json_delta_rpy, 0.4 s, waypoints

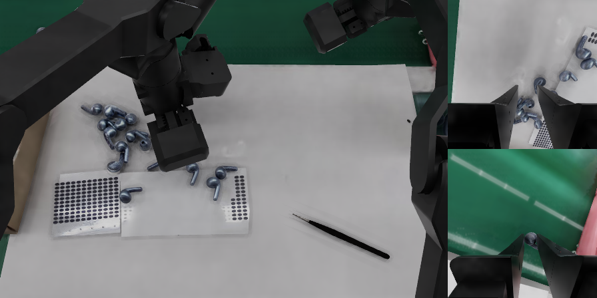R 580 -256 57, 46 -1 -89, 40 -89 22, 15. L 388 29 62, 4 -2 -100, -94 -33 -3, 26. Camera 85 -48 630, 42 0 -91, 1 -100 0

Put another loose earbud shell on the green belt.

{"right": {"position": {"x": 0.1, "y": 0.0, "z": 0.1}, "grip": 0.10}, "left": {"position": {"x": -20.5, "y": -9.4, "z": 2.5}, "rotation": {"roll": 0.9, "pitch": 2.0, "yaw": -4.5}, "grip": 0.32}}
